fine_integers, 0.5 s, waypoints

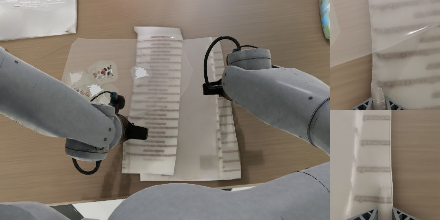R 431 -334 23, 40 2 -92, 4 -100 -1, 9. L 339 -75 22, 39 -9 -92, -23 -97 0, 9. Camera -16 -208 850, 44 4 -90, -4 -100 -6
43082,-33405,2293,-30602,-546,-6338,873,33862,-7534,2197,30097,-3497,6226,874

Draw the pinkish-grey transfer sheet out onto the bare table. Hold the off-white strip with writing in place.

44185,-40940,2272,-30718,-439,-6324,0,33865,-7541,2205,30098,-3503,6214,0
